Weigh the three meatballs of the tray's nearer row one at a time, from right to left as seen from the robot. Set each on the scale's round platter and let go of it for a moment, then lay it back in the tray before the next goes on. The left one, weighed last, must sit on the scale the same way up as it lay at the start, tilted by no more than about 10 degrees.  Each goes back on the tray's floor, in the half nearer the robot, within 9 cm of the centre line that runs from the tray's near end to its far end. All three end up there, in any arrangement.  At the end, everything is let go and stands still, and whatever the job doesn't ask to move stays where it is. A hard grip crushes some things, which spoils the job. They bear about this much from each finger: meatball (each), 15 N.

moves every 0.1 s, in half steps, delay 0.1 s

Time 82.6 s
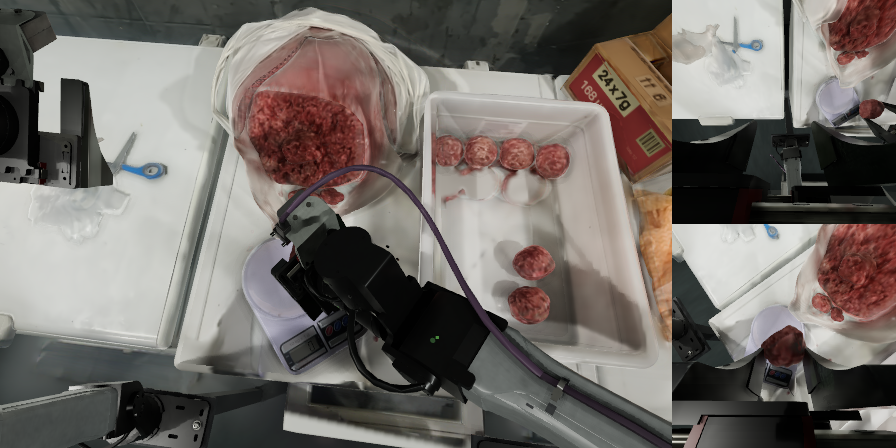C568 R486631290440556556569501573054 L420598308508588546599498486087

R597478487494512493500
R575492486494508493500
R576486493497512497500
R582482498500516500500
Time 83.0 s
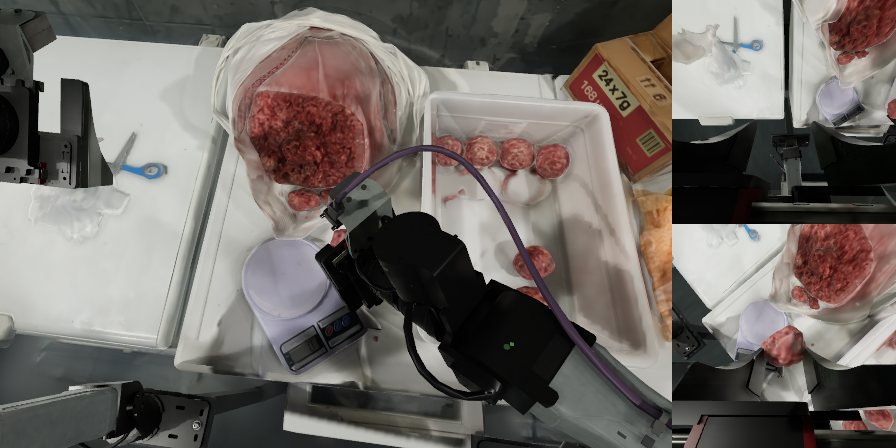C568 R498625291445558560574500567054 L420598308508588546599498486087

R595480504500520502500
R576482502502516502500
R574486502502518502500
R579494505500520502500
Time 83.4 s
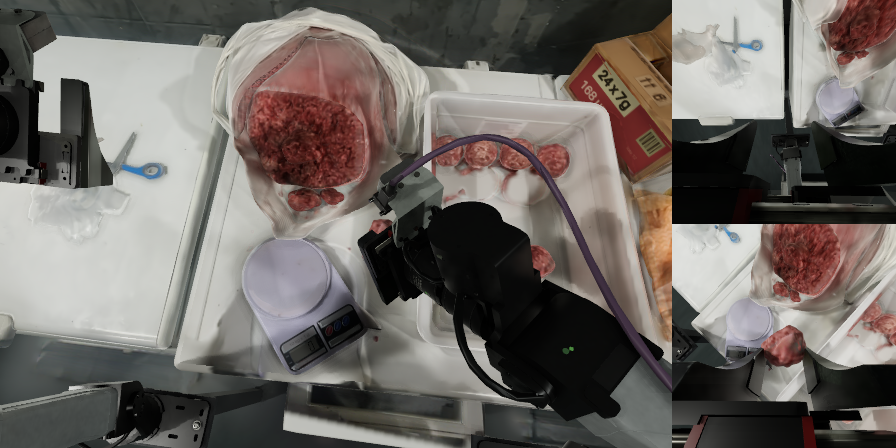C568 R510622293451558566581500559054 L420598308508588546599498486087

R595498512500524502500
R577494507502520502500
R571498507502518502500
R574504508502520502500
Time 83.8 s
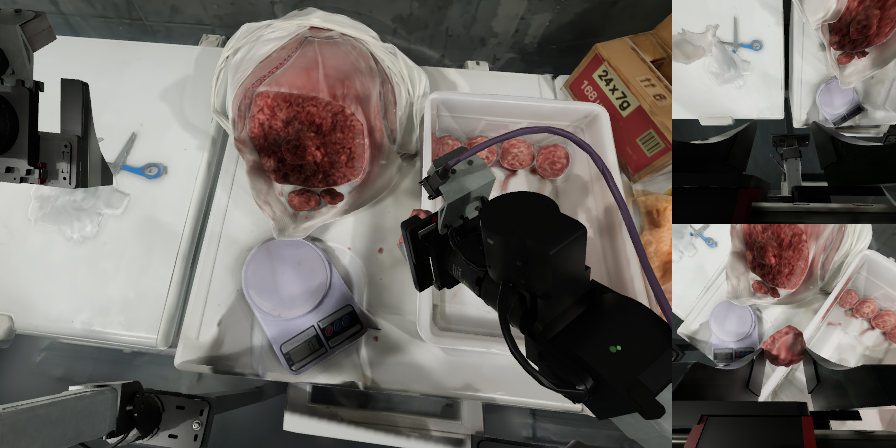C568 R523621297460558571587500549054 L420598308508588546599498486087

R587510514502524502500
R572506509502518502500
R563514507505516503500
R561526509507516503500
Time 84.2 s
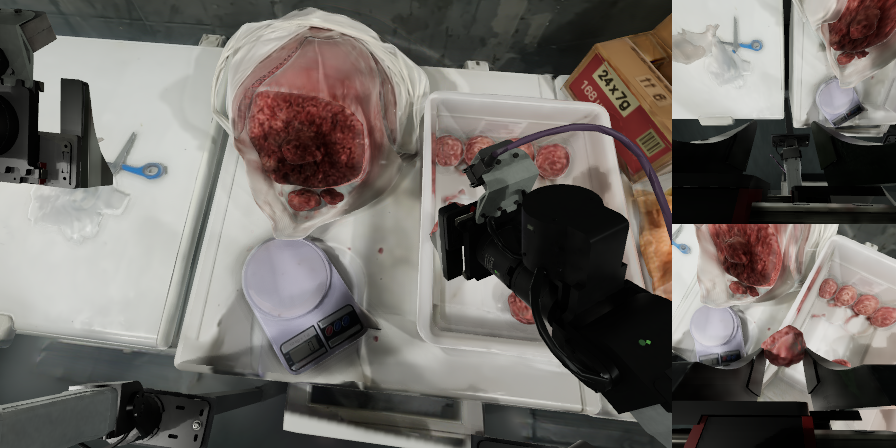C568 R535623300470558575593500537054 L420598308508588546599498486087

R572536513507520503500
R551518517511514504500
R537518520515512505500
R529528520518512506500
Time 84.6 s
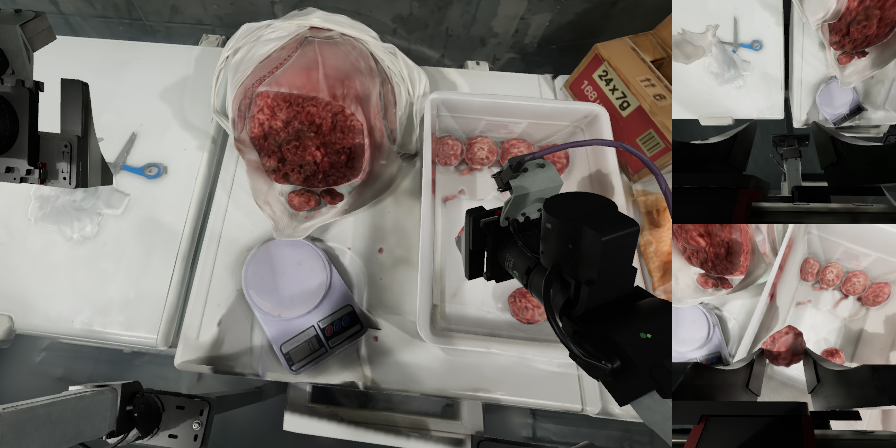C568 R546632301480562576597500525054 L420598308508588546599498486087

R537548520518514506500
R529534520515512505500
R519534522518508506500
R510542526520506506500
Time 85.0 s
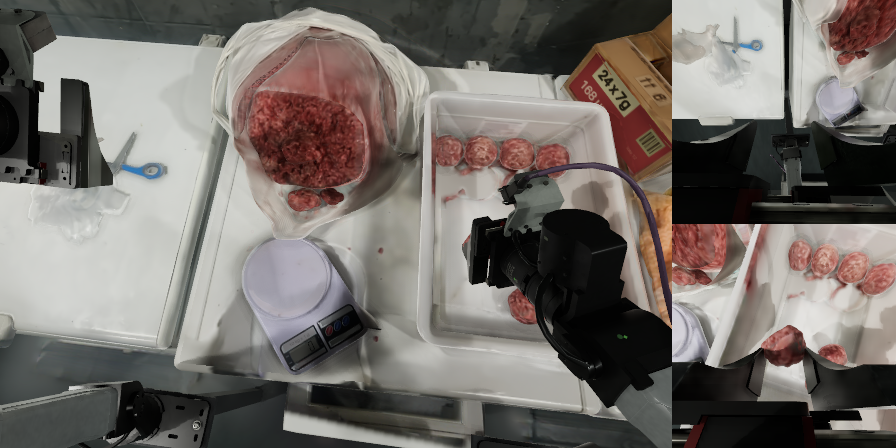C568 R552642302485562577598500520054 L420598308508588546599498486087

R513562520517508504500
R510550518515506505500
R508532519511504504500
R505516521509504502500
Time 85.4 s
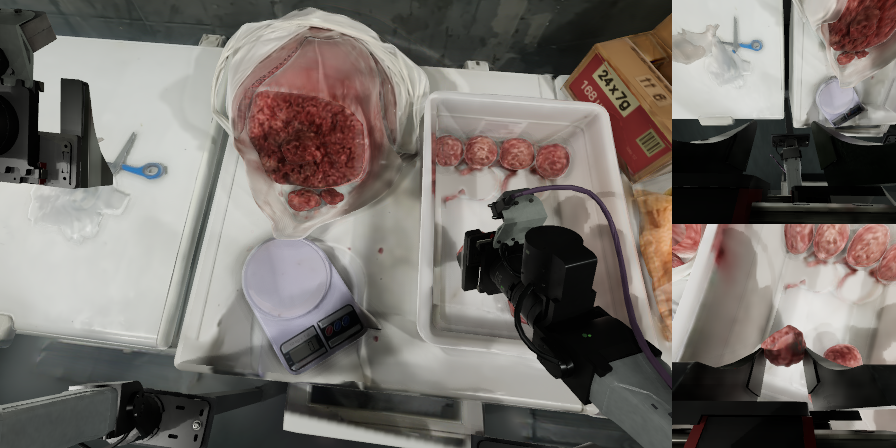C568 R553654302486562577598500518054 L420598308508588546599498486087

R503520516502504502500
R502516510
R503512505500502502500
R503506505502502502500
